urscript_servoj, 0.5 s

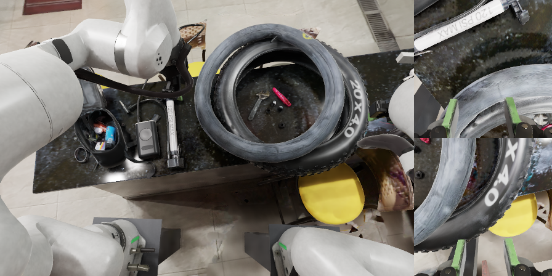R joints -12 -38 -11 -153 -4 124 -17, 356 -452 295, 17 0 -99, -1 -100 0, 44. L joints -14 -5 -8 -131 -8 125 -92, 458 98 235, -4 -10 -99, 97 -24 -1, 53. Camera 67 -5 907, 33 3 -94, 4 -100 -1
servoj([-0.2117, -0.6658, -0.1953, -2.6679, -0.0732, 2.1713, -0.2964]) # right
rq_move(130) # right
servoj([-0.2513, -0.0912, -0.1345, -2.2816, -0.1409, 2.1832, -1.5974]) # left
rq_move(105) # left

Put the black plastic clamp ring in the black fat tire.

rq_move(131) # right
servoj([-0.0977, -0.3848, 0.0716, -2.5847, -0.1840, 2.1979, -1.3629]) # left
rq_move(106) # left
